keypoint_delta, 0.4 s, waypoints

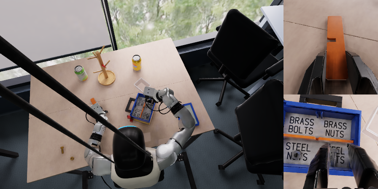R 20 925 446, -58 79 20, 22 -8 97, 24. L -316 1033 439, -47 48 74, 85 1 53, 25. Camera 1041, -2 89 46, 100 2 0

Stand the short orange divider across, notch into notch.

R499471470477477519441441498 L502478495485495491526496519
